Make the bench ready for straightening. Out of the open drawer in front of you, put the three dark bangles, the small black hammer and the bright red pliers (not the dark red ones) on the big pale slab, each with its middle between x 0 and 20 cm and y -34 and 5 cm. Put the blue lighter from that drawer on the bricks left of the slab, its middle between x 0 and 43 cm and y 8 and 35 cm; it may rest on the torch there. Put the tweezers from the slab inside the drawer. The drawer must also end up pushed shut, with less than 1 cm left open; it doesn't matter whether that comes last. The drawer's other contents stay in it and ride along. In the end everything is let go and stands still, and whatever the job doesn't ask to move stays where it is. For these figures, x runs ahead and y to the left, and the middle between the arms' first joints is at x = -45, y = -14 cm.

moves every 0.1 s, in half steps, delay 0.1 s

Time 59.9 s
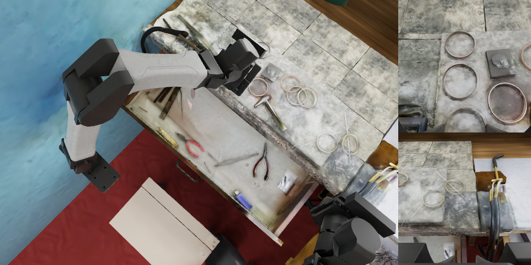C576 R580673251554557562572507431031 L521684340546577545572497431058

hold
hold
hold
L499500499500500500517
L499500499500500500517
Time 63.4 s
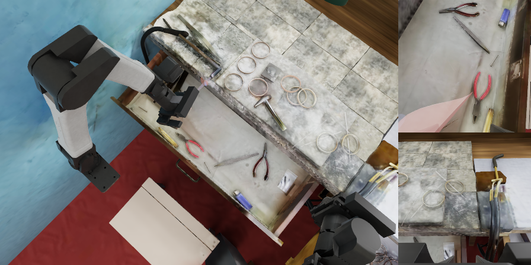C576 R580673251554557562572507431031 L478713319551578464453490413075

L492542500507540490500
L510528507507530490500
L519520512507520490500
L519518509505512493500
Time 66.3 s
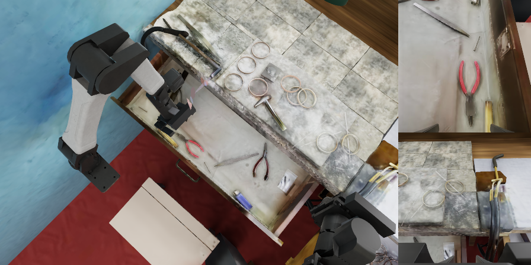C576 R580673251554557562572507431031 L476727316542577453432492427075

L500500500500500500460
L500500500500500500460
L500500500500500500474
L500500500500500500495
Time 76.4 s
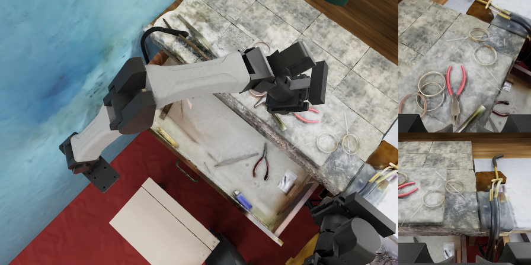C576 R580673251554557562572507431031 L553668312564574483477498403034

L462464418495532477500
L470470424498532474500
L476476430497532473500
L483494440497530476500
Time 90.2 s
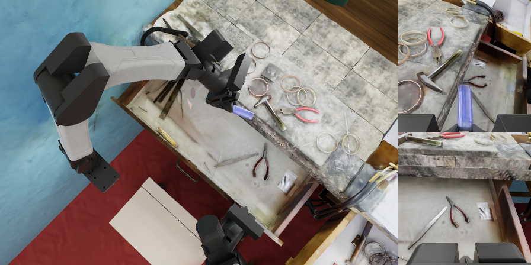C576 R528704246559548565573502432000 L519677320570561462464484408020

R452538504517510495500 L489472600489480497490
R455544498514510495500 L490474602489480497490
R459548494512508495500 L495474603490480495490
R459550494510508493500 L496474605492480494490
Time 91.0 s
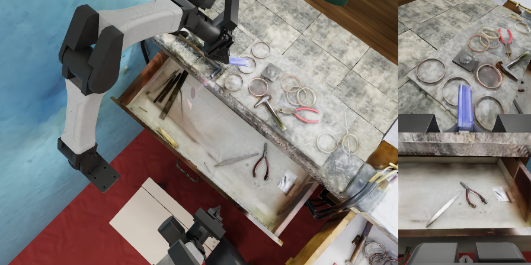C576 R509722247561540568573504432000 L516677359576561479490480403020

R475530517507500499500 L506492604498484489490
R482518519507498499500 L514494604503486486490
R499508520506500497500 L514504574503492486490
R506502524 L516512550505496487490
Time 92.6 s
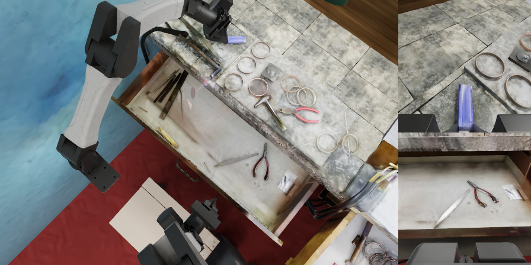C576 R508727254561537569573506432000 L517689382581558490501481402020

L500490494
L500490494
L500490494
L500490494
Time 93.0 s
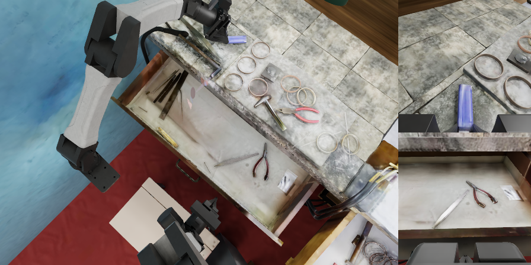C576 R508727254562537569573506432000 L517689382582556489500481402020

L500492494
L500492494
L499492496
L499492496
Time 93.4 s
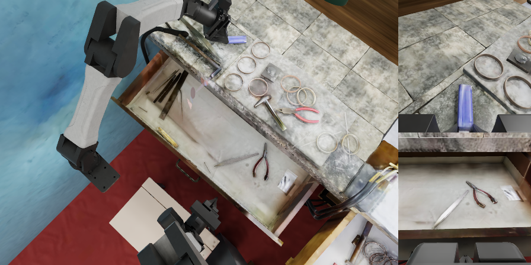C576 R508727254562537569573506432000 L517689382582556489500481402020

L500492497
L500492497
L500492500
L500492503
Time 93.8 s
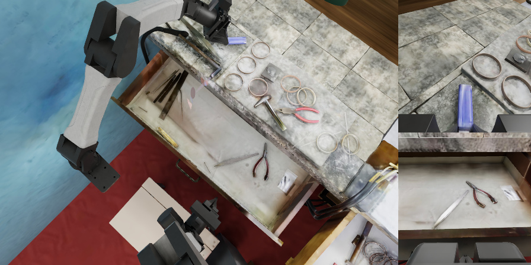C576 R508727254562537569573506432000 L517689380582557488500479402020

L501492507
L501492507
L502492509
R507500510 L501492507503500500515
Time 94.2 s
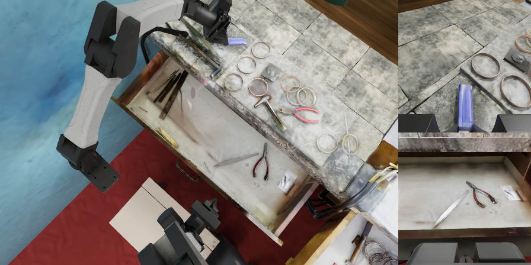C576 R508727254562537569573506432000 L517689380581557488500479402020

R513498518 L501494507503500500515
R518498522 L498464510506500497513
R515498522 L494438514510498496500
R511498520 L489408515513498493500
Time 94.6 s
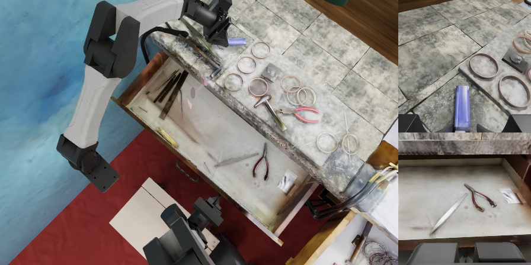C576 R511727256563536569572505431000 L517688379581557487500478402035

R506500519 L491416517513498493500
R514498530503500506500 L477422510510500496500
R525496542504502507500 L462438503
R528496545505504509500 L456460503
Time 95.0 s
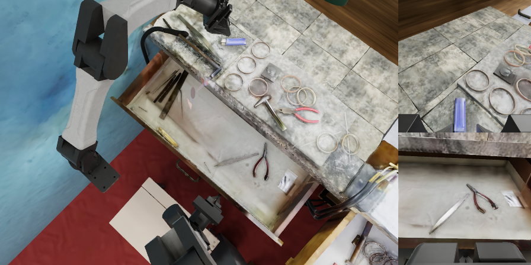C576 R512727257561537570575500434000 L516672380583554491499484401035

R539492560508506509500 L443460498
R545490567508506509500 L435456492
R551490576508504506500 L431476482496502504500
R556488581508504506500 L429502476491504505500
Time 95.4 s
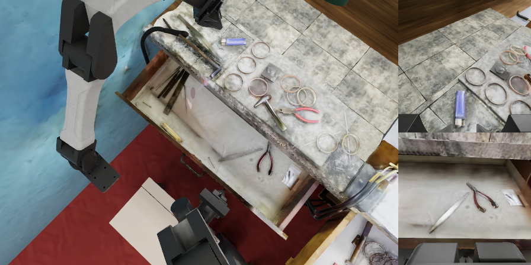C576 R516726262561538569574502433000 L508664380583555492501485401035

R559486584508502503500 L446528479488504505500
R500500500500500500500 L500500500500500500500
R500500500500500500500 L500500500500500500500
R488500481 L504494504
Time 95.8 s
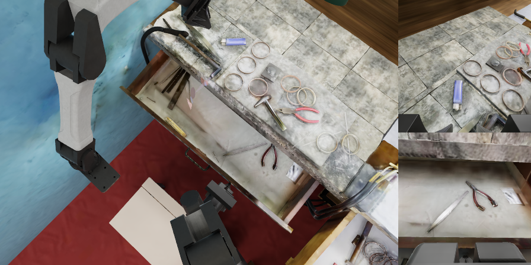C576 R520727265562538569574502433000 L502663378582556492502483401035

R494502484 L501496507
R496502484 L501496507
R498502489 L501498507
R499502490 L501498507
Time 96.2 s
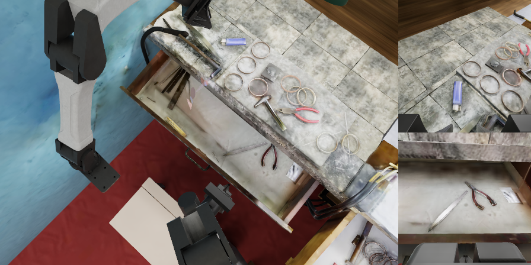C576 R519727265562537569573502432000 L502663378582556491501483401035

R499502490 L501498507
R498502491 L501498507
R498500491 L501498507
R497500497 L501498507
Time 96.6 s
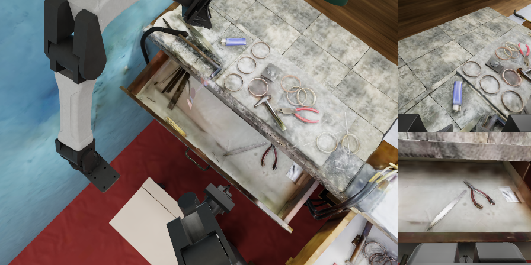C576 R519727264563538568573502432000 L502663378582556492501483401035

L501498507
R499496501 L500498506
R498496504 L501498504
R498496504
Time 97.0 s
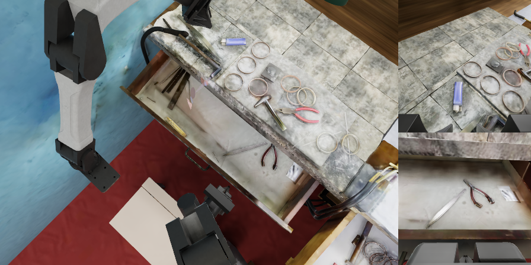C576 R519727263563538568573501432000 L502662379582556492501484401035

R498496504
R498496504
R507494513
R515494522504500502500
R521490535
R526490546507500505500
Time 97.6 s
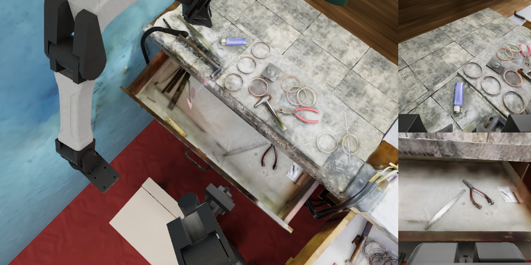C576 R520727264563538568573500432000 L502662379583556492501484401035

R528492553505498506500
R534490566510500507500
R546486580514502509500
R553482590517504509500
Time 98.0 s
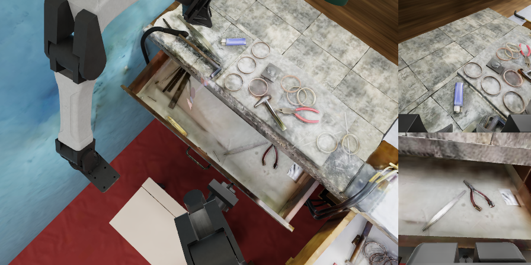C576 R523727266562540568575497434000 L502662379583556492501484401035

R556480593518504508500
R554480591517504506500
R553482590515504505500
R553480590515502505500
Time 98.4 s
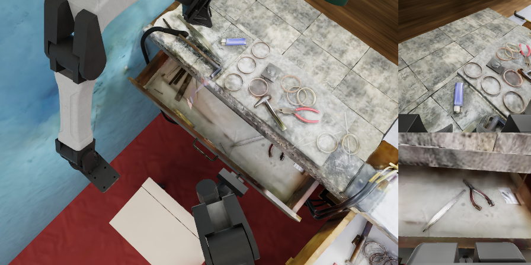C576 R529726274562540567574499433000 L502662379583556492501484401035

R554480591515502505500
R554480594515502505500
R554480594515502505500
R556480596517500506500
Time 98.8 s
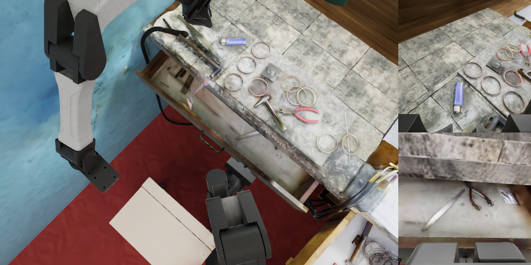C576 R535725281563540566573498432000 L502662379583556492501484401035

R553480593517498506500
R552480591517498506500
R538482577517498506500
R537482572518498505500
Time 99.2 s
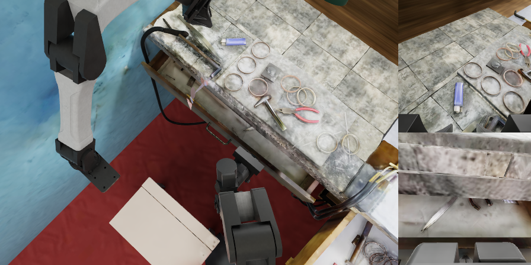C576 R541724288564540565572498431000 L502662379583556492501484401035

R534482569518498505500
R533482568518498505500
R534482569520498506500
R533482568518498508500
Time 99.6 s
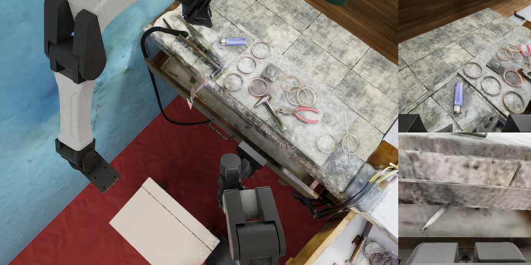C576 R544724291565540565572497431000 L502662379583556492501484401035

R531482566518498508500
R529482563518496508500
R529482563520496506500
R529482563520496506500
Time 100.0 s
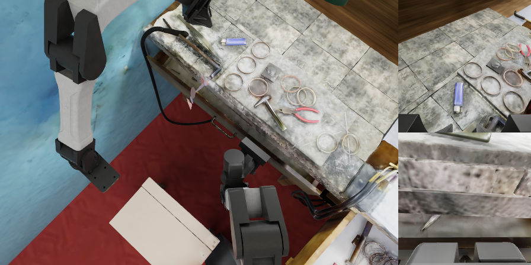C576 R546723294565541565572496430000 L502662379583556492501484401035

R527482562520496506500
R526482558520496506500
R523484555521496508500
R523482555521498508500
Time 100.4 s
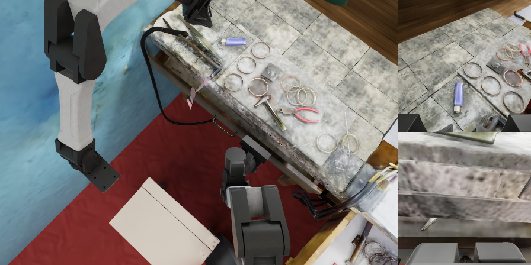C576 R547724295564541565572496431000 L502662379583556492501484401035

R500500500500500500500
R500500500
hold
R506500500
R496500493500500500540
R489498485500500500540
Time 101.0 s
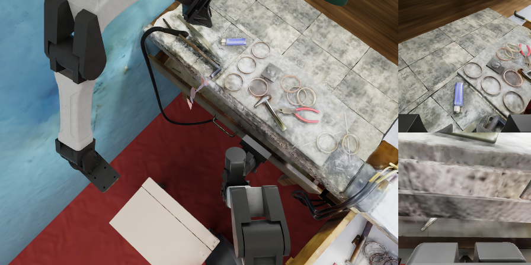C576 R546724295564541565573496431003 L502662379583556492501484401035

R474486469500500500540
R461470460503502500540
R464462476507500502528
R465436483510502502517
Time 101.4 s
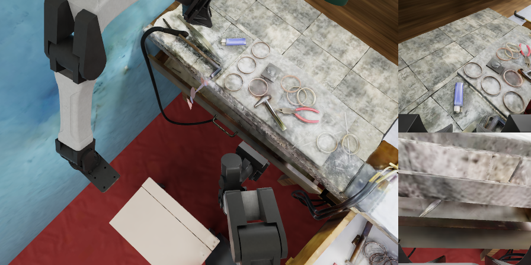C576 R543724288564543564573492432066 L502662379583556492501484401035

R468420478508504503500
R474422472506504500500
R478432479
R488466487
